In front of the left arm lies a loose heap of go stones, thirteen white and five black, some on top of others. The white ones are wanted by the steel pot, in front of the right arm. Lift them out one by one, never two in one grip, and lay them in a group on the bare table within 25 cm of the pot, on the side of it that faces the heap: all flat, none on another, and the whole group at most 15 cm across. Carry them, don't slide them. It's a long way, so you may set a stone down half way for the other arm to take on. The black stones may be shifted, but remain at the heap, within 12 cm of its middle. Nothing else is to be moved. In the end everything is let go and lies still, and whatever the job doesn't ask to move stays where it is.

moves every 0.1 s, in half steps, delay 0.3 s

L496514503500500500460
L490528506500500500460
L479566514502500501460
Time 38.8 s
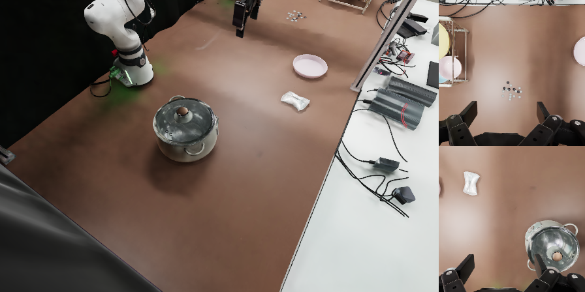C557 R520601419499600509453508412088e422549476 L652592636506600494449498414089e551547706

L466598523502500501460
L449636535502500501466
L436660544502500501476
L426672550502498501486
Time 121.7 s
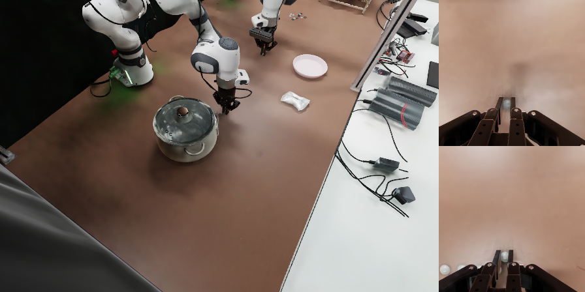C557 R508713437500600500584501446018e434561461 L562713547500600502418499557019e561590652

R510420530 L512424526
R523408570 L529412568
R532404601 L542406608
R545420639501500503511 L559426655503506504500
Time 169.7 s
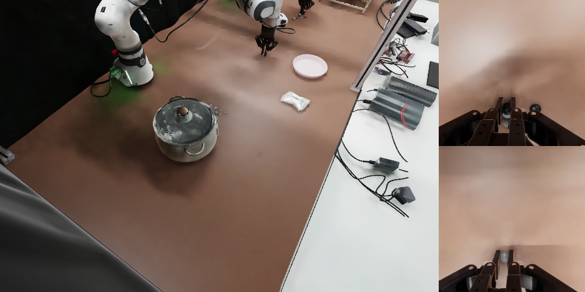C557 R564713548501600500584500445015e470590499 L639714659500600499551499414015e573560693

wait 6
R500484500 L500484500
R500468500 L500468500
R490442488 L500444500
R483416476 L498424504
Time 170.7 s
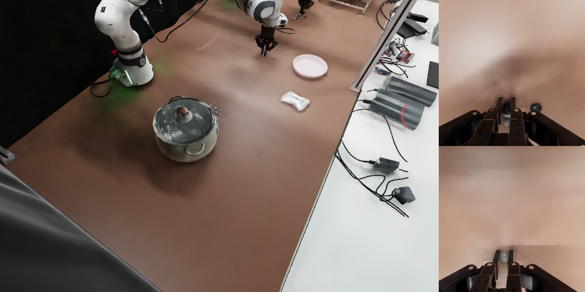C557 R564713548500600501584500445015e470590498 L639713659500600499551499414015e572559694

R458404441 L499416506
R435400411 L502416510
R404416376 L505434516504498500490
R384432357 L508452520506496501490
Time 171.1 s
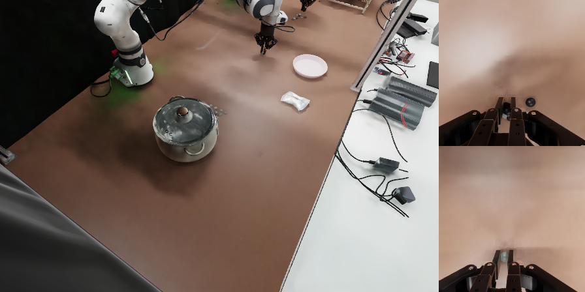C557 R562709547500600502584501445015e468586497 L640707658500600498551498414015e569556696

R375454348 L510476521506496501490
R370468348496500494490 L511492519506494501490
R370476352496500494490 L513500518506494501490
R372476358497498492490 L516502517506494501490
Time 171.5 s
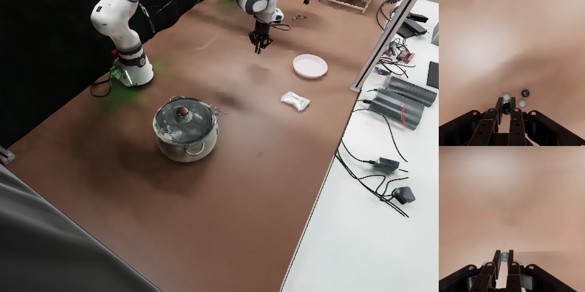C557 R550699530497600501584503445015e457571489 L641696658500600497551497414015e563552700

R379472361497498492490 L519502516506494501490
R384470361498498490490 L521502515506492501490
R389468359498498490490 L524502514506492501490
R394468359496498489490 L527502513506492501490
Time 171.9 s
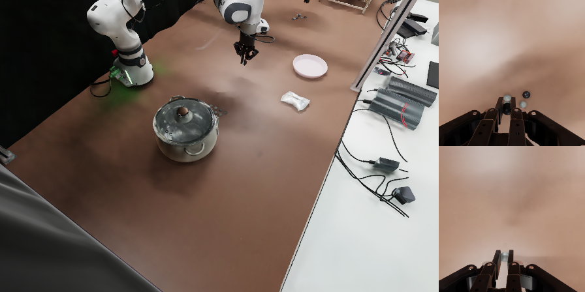C557 R529699506496600501583504445015e442559482 L641695659500600497552497415015e562552701

R393468361496496489490 L524504514506492501490
R394470364494496490490 L521506515506492501490
R402490370494496490490 L518522518506492501490
R408508376492496489490 L518536518506494501490
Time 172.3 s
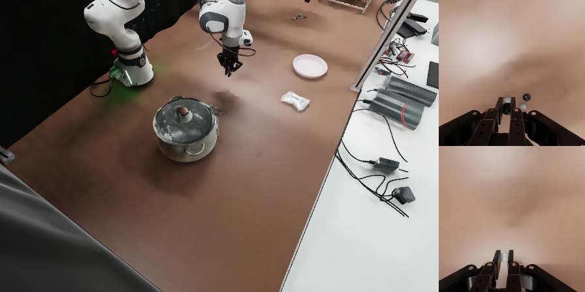C557 R509699484495600503583505444015e428551482 L643695660501600497554497416015e562552701

R428524394494496490490 L516552517506494501490
R446534412496496491490 L516564517506494501490
R479534436496494491490 L520568510504494500490
R505536451496494491490 L524570505503494499490
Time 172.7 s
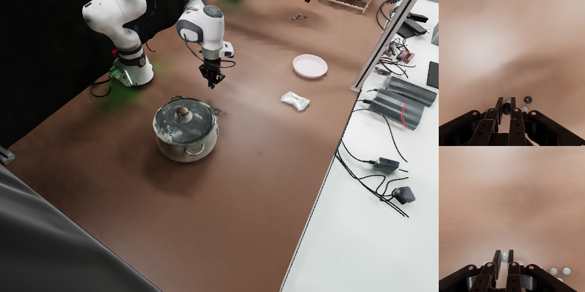C557 R489701464496600502582505444015e418547484 L643696661500600498555498417015e563552701

R530534466497494492490 L530562499
R547534477497494492490 L535556493
R555526480497498492490 L537546489
R560520483497498492490 L535538488
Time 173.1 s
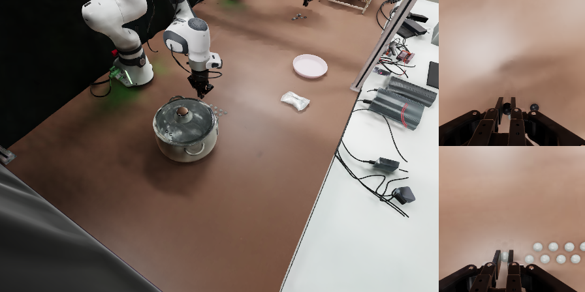C557 R478707455497600501583503444015e418548480 L642704663499600499556500417015e568555698

R560510488497500492490 L530528490
R557502488496500494490 L526522493
R555498489496498494490 L523516494
R553494488496498494490 L521516493
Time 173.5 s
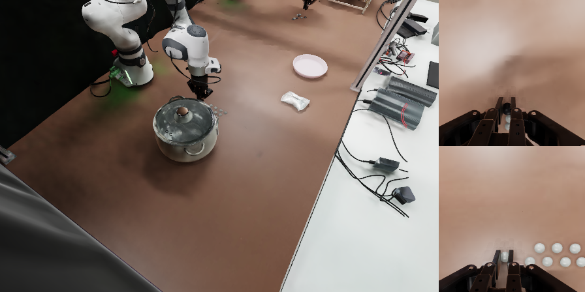C557 R478712454497600502583503445015e421550474 L645709663499600500557500418015e571558696

R551494488496498494490 L519514494
R549494487496498494490 L519516494
R541496489 L516516495
R528500494 L513512497
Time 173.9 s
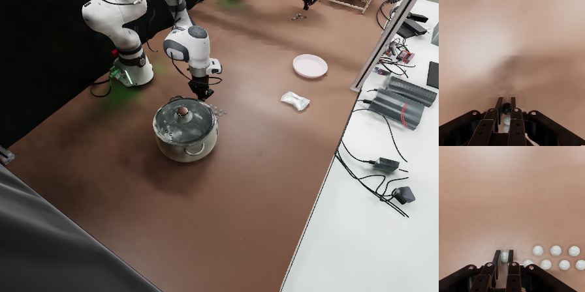C557 R479712454498600501584503445015e423551473 L645709663499600500557500418015e572559695

R513502497 L508508497
R503502499
hold
L497496501
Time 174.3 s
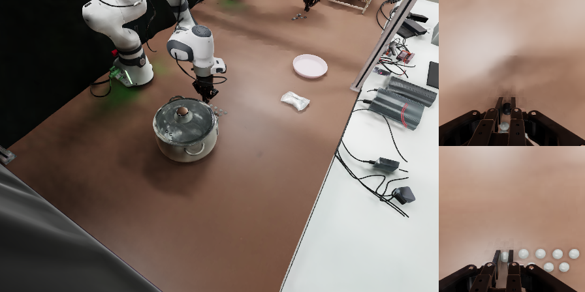C557 R485711452500600500584500446015e424551473 L647711662500600500558500418015e574560695

L497496501
L496496503
L496496503
L495496502
L495496502
L495496502
L495496502
R497502501 L495504502
R497508501 L495512502
R497510501 L497514501
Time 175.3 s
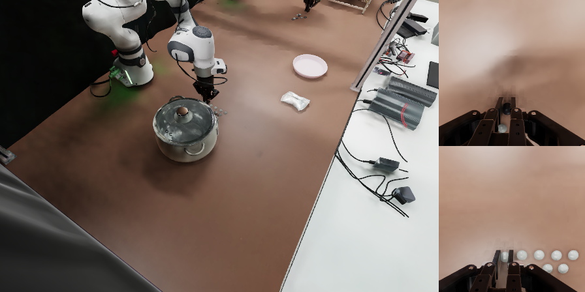C557 R485712452500600500584500446015e424552472 L648711662500600500558500419015e575560694

R497512501 L497516501
R499510502500502500514 L500514500500500500517
R501508503502502501508 L500512500500500500517
R502492505502502501509 L502494501500500500517
R502476505 L503478499500500500508
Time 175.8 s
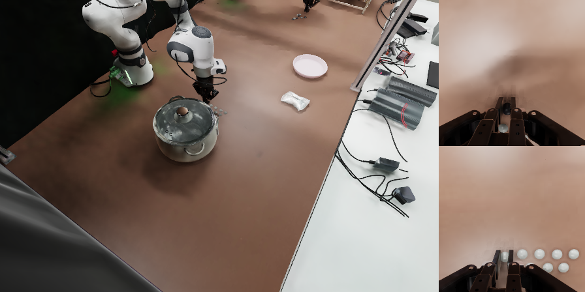C557 R485712452500600500584500446015e424552472 L647712662500600500558500419015e575560694

R502450505 L489452495500498500500
R499426502 L476430490500496500500
R489414499 L439434487502492501500
R483410498 L404446486504488502500
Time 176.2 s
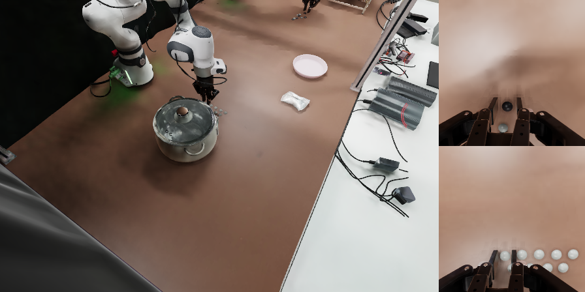C557 R485711452501600500583499445023e424551473 L648711662500600499558499419032e574560695

R479434501500496504500 L407480489505490503500
R479460503500496504500 L427510495505492503500
R479482505502496505500 L464526500504496502500
R481496506504496504500 L495534502
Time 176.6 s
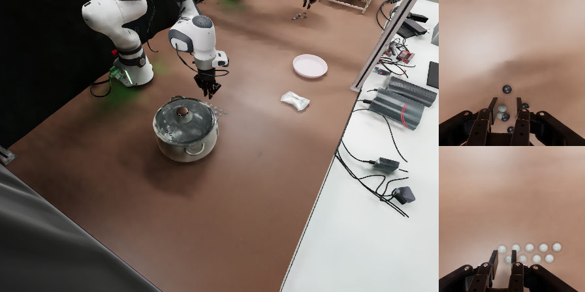C557 R487701452502600500583498444023e418547481 L642703658501600498563498422032e568555697

R486500506504496504500 L507532499
R488498505504498504500 L513530496
R491496504 L512524495
R496496503 L513518493
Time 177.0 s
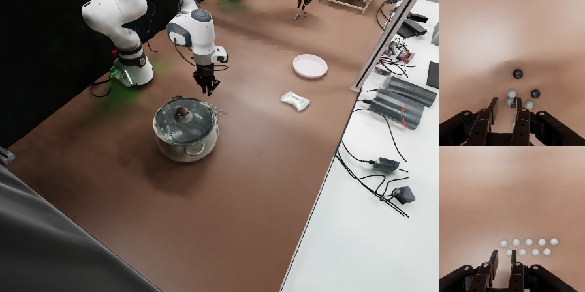C557 R486698452502600498583498445023e414546486 L635705658500600499565499424032e565554697

R500496500 L513512493
L513510493
L513510493
L510510494
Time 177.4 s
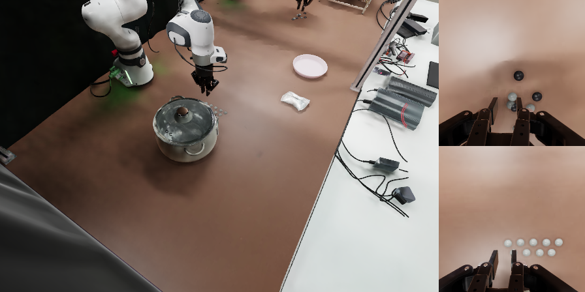C557 R484698453500600500584500445023e414546486 L635707658500600499565499424032e566555696

L510510494
L506508496
L504506497
hold
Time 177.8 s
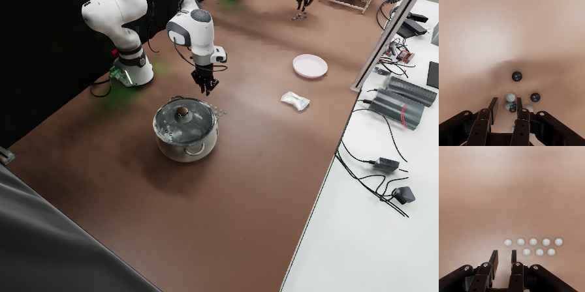C557 R484697452500600500584500445023e414546486 L635707657500600499565499424032e567555695

hold
hold
hold
L499496502
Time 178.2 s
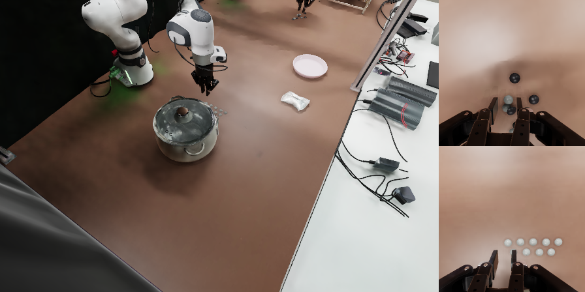C557 R485697452500600500584500445023e414546486 L636709657500600499565500424032e568556694

L501496503
L500496504
L501496503
L499498502
hold
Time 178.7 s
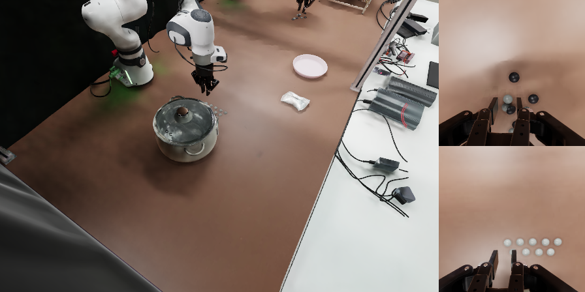C557 R485697452500600500584500445023e414546486 L636709657500600499565500424032e568556694

hold
L497506501
L497512501
L497518501
L496522500
L495526502
L495530502
L496532500
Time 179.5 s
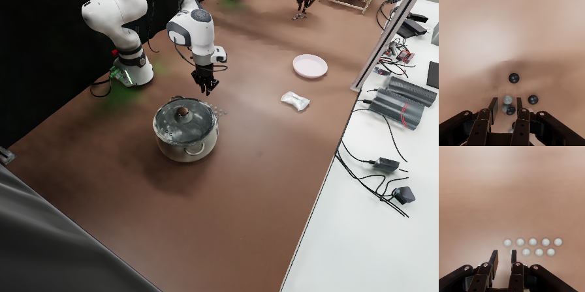C557 R485697452500600500584500445023e414546486 L636709657500600499565499424032e568557694

L496526500
L496520498
L497514496
L497510496
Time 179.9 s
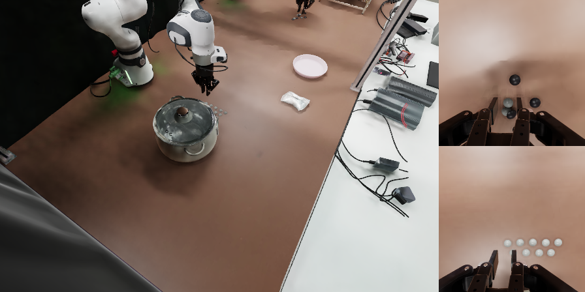C557 R485697452500600500584500445023e414546486 L636712657500600500565500424032e569558693

L497510496
L497510496
L497508496
L497508496
L499504497
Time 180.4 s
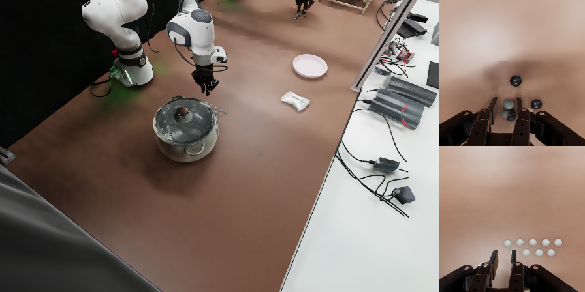C557 R485697452500600500584500445023e414546486 L636713658500600500565500424032e570558692

hold
hold
hold
hold
